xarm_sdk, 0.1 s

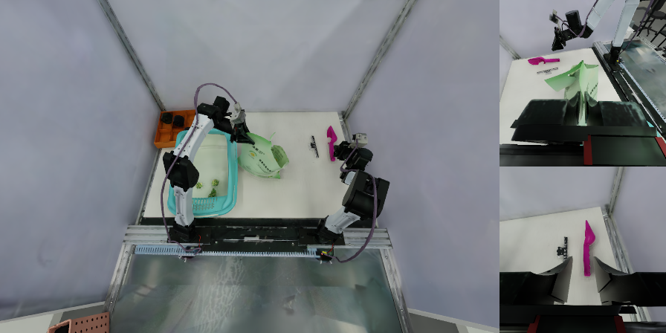R 422 -440 129, 98 -2 -20, -4 -99 -12, 44. L 345 8 290, -28 -94 -20, -96 29 1, 9. Camera -162 -7 970, 49 3 -87, 2 -100 -3
right.set_servo_cartesian([421.7, -440.1, 129.2, -149.6, -76.8, -32.0])
right.set_gripper_position(427)
left.set_servo_cartesian([344.6, 7.7, 290.3, 177.3, -78.5, -104.1])
left.set_gripper_position(91)

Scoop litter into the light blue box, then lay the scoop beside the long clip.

right.set_gripper_position(423)
left.set_servo_cartesian([345.7, 2.9, 279.5, 148.7, -81.2, -77.4])
left.set_gripper_position(4)
